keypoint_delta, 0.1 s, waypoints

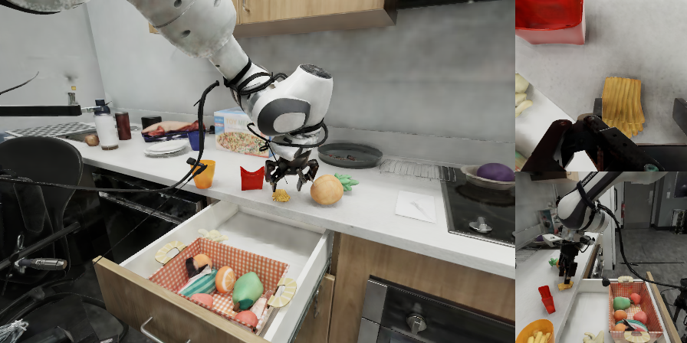R 78 320 702, -11 92 38, 99 5 16, 71. Camera 551, 0 36 93, 100 1 0

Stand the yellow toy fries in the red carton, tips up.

R482511440513473561506466549
